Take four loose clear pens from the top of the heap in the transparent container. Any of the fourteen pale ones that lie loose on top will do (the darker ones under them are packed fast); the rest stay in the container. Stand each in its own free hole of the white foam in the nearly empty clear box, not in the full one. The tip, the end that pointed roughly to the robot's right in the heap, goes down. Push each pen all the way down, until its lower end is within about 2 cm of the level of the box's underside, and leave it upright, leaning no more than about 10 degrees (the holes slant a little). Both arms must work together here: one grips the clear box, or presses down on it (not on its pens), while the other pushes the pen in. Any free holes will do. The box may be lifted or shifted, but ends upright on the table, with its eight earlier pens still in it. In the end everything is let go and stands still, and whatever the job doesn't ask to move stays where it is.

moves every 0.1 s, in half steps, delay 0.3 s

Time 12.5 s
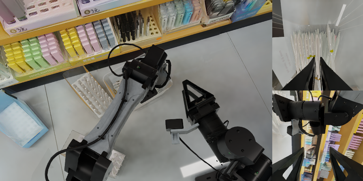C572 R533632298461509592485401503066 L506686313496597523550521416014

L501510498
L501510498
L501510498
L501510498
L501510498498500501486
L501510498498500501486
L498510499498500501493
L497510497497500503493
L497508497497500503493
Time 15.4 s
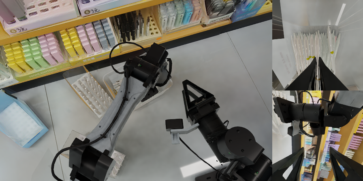C572 R533632298461509592485401503066 L506685313495598520550520416008

L513356477517466464493
L523360494522460455493
L523378499519458451493
L523396494513456452493
L520396498513454452493
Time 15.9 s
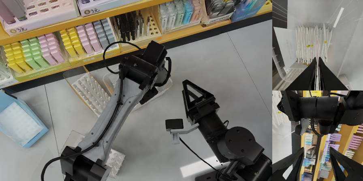C572 R533632298461509592485401503066 L506673309502598521562516423008

L518390501513454450493
L518384501513454450493
L520378502511456449493
L521378500509456449493
L524380491506458447493
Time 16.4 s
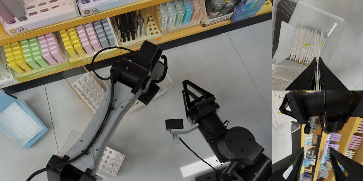C572 R533632298461509592485401503066 L508669307515597520581500441008

L523382486504460447493
L519376491504460447493
L518372497504460447493
L519364500502460446493
L520362498499462448493
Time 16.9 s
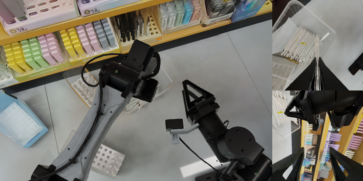C572 R533632298461509592485401503066 L510662307532592521591476466008

L527344508497470449493
L521358506502480461493
L527346515502484461493
L539388502488486463493
L551416497478486464493
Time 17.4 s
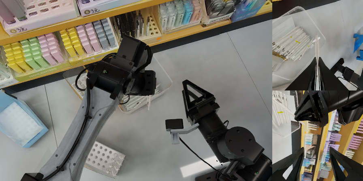C572 R533632298461509592485401503066 L513649310548584525588455484008

L541442483477490472493
L540450471475490472493
L536450465477488472493
L541440469482488469493
L537436474493490475493
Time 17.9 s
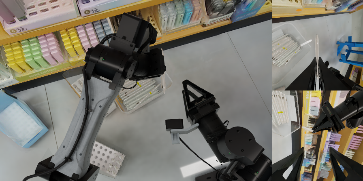C572 R533632298461509592485401503066 L520642316559577522580440496008

L536408480504492474493
L531392482511492472493
L528384483511492472493
L527388481511494472493
L528388483511494472493
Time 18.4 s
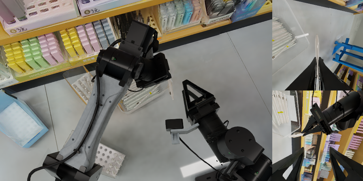C572 R533632298461509592485401503066 L525650313564576513575435514008

L527394479510494474493
L523392480511496476493
L518390481515498479493
L514386483518500481493
L509390484520500483493
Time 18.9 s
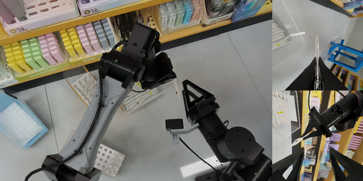C572 R533632298461509592485401503066 L528650313568573512570432521008

L507390483519502485493
L506392481519502485493
L504392480519502485493
L504400480519502487493
L503416484516500490493
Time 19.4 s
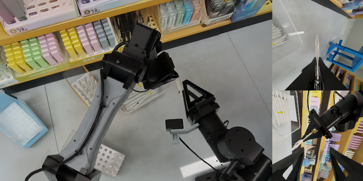C572 R533632298461509592485401503066 L529648313569571512568430522008

R500512500 L502434486511502491493
R499526502492500491500 L504452487507502492493
R499534502491500489500 L507462485502504492493
R499536502491502489500 L507468485502504492493
R500536500491500489500 L507472485500504492493
